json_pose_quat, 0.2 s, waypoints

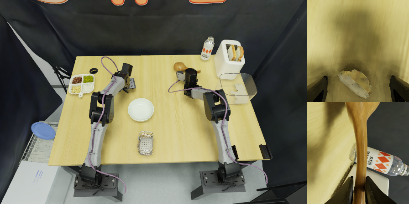R 664 -248 68, 91 -31 -28, 34 16 93, 12. L 584 196 16, 46 6 -89, 20 -98 4, 68. Camera -161 42 1002, 53 -2 -85, -3 -100 1
{"right": {"position": [0.664, -0.248, 0.068], "rotation": [0.527, 0.585, 0.548, 0.283], "gripper": 0.012}, "left": {"position": [0.584, 0.196, 0.016], "rotation": [0.007, -0.966, -0.104, -0.238], "gripper": 0.068}}

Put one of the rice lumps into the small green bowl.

{"right": {"position": [0.608, -0.248, 0.074], "rotation": [0.525, 0.567, 0.576, 0.266], "gripper": 0.000}, "left": {"position": [0.580, 0.202, 0.007], "rotation": [0.021, -0.969, -0.100, -0.227]}}
